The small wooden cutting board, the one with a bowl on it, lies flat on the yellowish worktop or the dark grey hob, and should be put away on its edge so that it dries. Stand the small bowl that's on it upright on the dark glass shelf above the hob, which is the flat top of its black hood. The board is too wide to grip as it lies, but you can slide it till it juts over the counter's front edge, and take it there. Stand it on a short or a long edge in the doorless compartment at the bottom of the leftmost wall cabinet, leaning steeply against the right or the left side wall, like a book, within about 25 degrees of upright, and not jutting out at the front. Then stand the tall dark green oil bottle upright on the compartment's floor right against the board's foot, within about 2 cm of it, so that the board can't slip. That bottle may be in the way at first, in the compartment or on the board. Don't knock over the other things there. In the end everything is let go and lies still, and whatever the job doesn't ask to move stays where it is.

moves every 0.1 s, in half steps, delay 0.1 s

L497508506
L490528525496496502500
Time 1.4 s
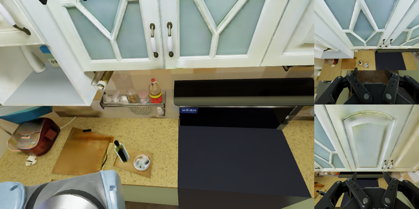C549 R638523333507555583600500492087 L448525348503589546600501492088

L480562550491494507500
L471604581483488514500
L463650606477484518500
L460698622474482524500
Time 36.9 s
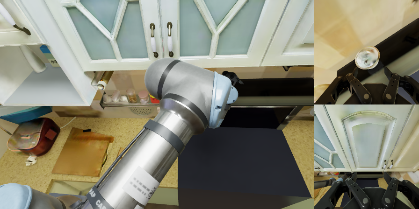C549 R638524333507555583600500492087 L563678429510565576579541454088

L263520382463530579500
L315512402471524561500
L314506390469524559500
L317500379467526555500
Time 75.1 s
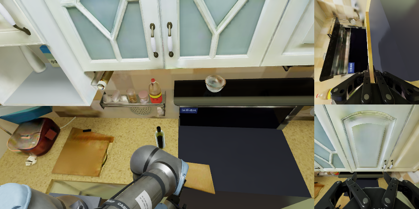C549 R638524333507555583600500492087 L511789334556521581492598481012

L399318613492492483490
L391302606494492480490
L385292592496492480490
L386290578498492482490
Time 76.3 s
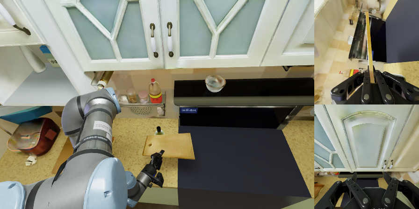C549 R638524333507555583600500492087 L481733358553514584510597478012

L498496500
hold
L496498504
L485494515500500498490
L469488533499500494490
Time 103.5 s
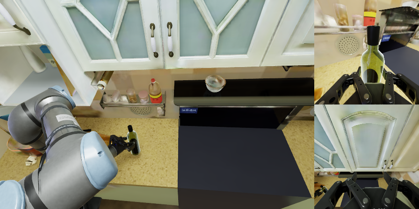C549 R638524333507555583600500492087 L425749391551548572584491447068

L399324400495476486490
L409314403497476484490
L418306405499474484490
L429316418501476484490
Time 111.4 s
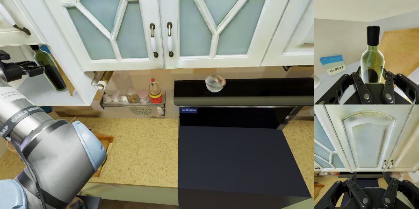C549 R638524333507555583600500492087 L350606420554535577582500442068

L530522527
L531522529
L526520526
L524518518
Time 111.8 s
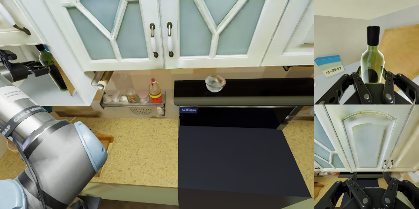C549 R638524333507555583600500492087 L353609423554535577582500442068

L519516510
L514514505
L510512501
L506512499
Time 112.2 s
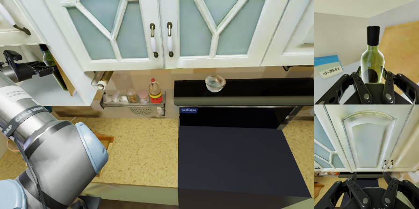C549 R638524333507555583600500492087 L355611425554535577582500442068

L504512500
L502510500
L502506500
L502504500500500498516
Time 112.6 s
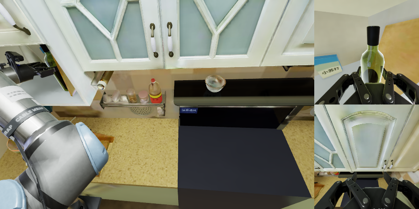C549 R638524333507555583600500492087 L356612425554535577582500442068

L502502500500500498516
L502500500500500500516
L500498500500500500516
L495494490500500500516
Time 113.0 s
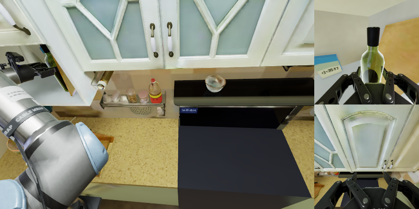C549 R638524333507555583600500492087 L356613425554534577582500442077

L488492483
L486488477
L482486473
L482486475
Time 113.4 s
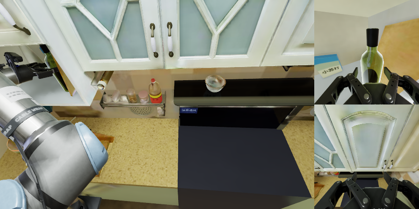C549 R638524333507555583600500492087 L355612423554534577582500442086

L484488475
L486488479
L486490481
L488490483
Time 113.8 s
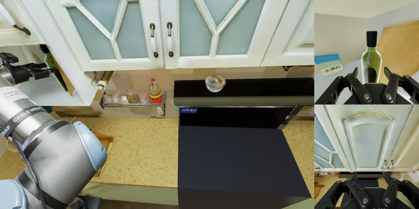C549 R638524333507555583600500492087 L353611421554534577582500442087

L488490483
L488492483
L489492485
L491492487
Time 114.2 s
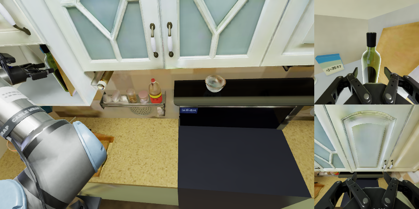C549 R638524333507555583600500492087 L352610419554534577582500442087

L491492487
L493494489
L493494489
L493494491
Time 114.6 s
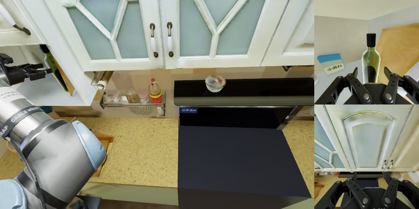C549 R638524333507555583600500492087 L351609418554534577582500442087

L495494490
L495494492
L495496492
L495496492
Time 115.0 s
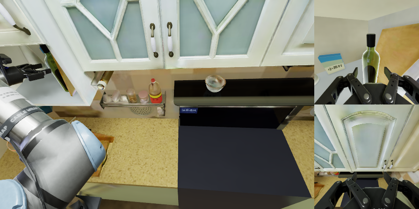C549 R638524333507555583600500492087 L350608417554534577582500442087

L495496492
L495496490
L495494490
L495494490
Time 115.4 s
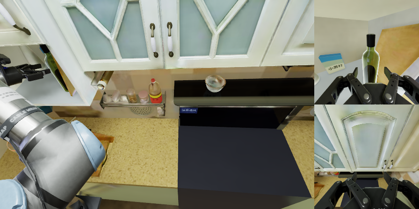C549 R638524333507555583600500492087 L350608416554534577582500442087

L495494492
L495496494
L495496494
L498498496
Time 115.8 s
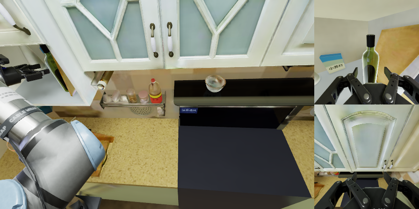C549 R638524333507555583600500492087 L349608415554534577582500442087

L498498496
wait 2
L489504493
L474516480
L466522475
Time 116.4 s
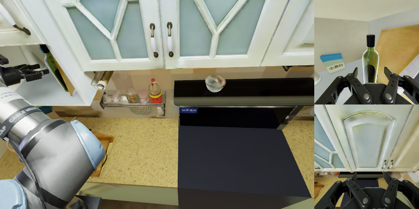C549 R638524333507555583600500492087 L349608415554534577582500442087

L470522476
L479516484
L487510491
L494506495
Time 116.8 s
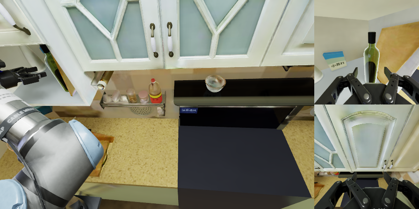C549 R638524333507555583600500492087 L345610412554534577582500442087

L496504496
L498504498
hold
L493502489
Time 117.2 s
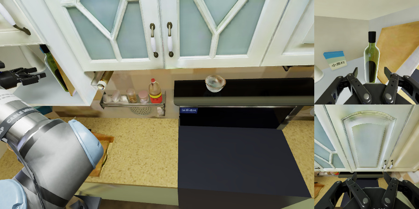C549 R638524333507555583600500492087 L345610412554534577582500442087

L475498462
L454490428
L439484397
L434478383
L443478397
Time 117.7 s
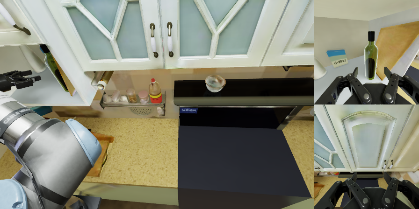C549 R638524333507555583600500492087 L340609405554534577582500442087

L459482425
L476488454
L488492475
L495496488
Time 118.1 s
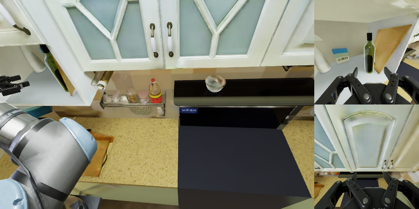C549 R638524333507555583600500492087 L335607395554534577582500442087

L497498494
hold
hold
hold
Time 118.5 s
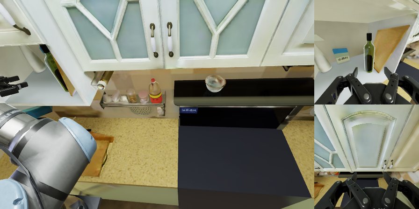C549 R638524333507555583600500492087 L334607393554534577582500442087

hold
hold
hold
hold
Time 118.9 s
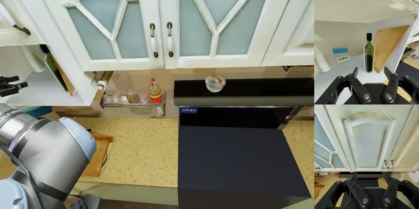C549 R638524333507555583600500492087 L334607393554534577582500442086

hold
hold
hold
hold
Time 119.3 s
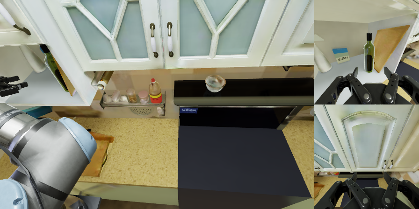C549 R638524333507555583600500492087 L334607393554534577582500442086

hold
hold
hold
hold
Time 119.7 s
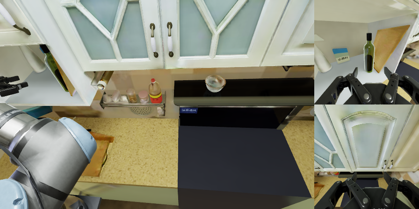C549 R638524333507555583600500492087 L334607393554534577582500442086

done
